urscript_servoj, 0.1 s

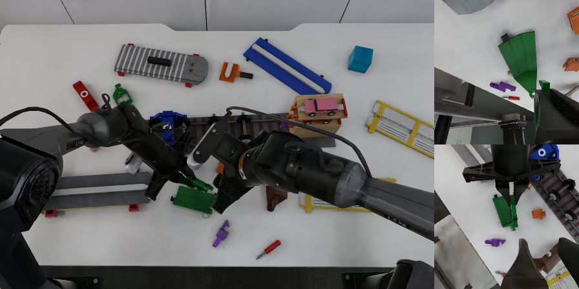R joints 56 91 -63 -6 46 4, 215 -16 205, 21 28 -94, 82 -56 2, 41. L joints -23 114 -57 -47 50 -47, 239 68 85, -27 -50 -82, 86 -51 3, 8. Camera 11 5 845, 38 0 -92, -2 -100 -1
servoj([0.9722, 1.5886, -1.0950, -0.1069, 0.7983, 0.0618]) # right
rq_move(150) # right
servoj([-0.4051, 1.9925, -0.9972, -0.8189, 0.8808, -0.8124]) # left
rq_move(235) # left

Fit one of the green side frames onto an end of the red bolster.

servoj([1.0398, 1.6853, -1.1380, -0.1066, 0.7585, 0.0557]) # right
rq_move(153) # right
servoj([-0.3671, 1.9886, -0.9659, -0.8744, 0.9240, -0.7692]) # left
rq_move(255) # left
